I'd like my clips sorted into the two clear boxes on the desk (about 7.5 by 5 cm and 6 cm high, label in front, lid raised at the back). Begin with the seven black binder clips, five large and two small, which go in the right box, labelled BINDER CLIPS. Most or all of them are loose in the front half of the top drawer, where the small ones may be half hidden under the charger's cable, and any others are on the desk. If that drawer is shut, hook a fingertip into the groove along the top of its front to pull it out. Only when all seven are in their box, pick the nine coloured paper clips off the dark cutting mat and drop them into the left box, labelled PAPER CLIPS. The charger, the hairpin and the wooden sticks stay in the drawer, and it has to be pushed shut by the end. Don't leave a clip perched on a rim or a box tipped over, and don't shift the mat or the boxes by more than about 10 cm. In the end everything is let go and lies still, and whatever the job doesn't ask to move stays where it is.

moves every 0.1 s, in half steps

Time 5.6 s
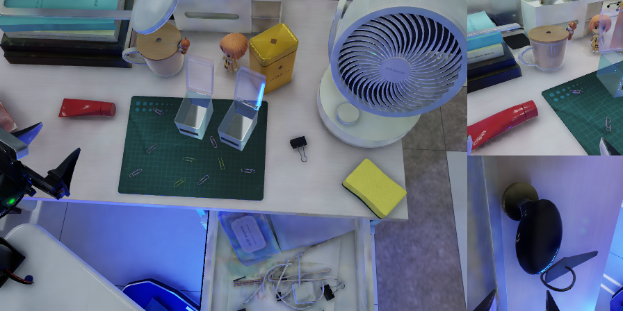C570 R542701210507558581494581442031 L418656317551524583585502447088

R496522483482498502500
R496522483485498503500
R494520485485498503500
R494520485485498503500
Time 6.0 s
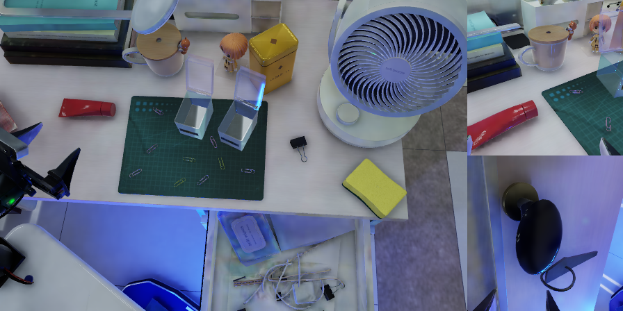C570 R542701210507558581495581442031 L418656317551524583585502447088

R494520485485498503500
R494520485485498503500
R494520485485498503500
R494520485485498503500
R494520485485498503500
R494504477485498503500
R494488470485498503500
R491464465487496499500
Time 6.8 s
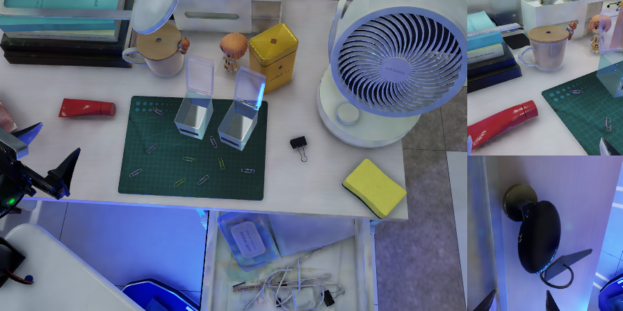C570 R542700205507565575496576435031 L418656317551524583585502447088

R487440470494492495500
R466418504496474483500
R452408533492456474500
R448432555487444470500
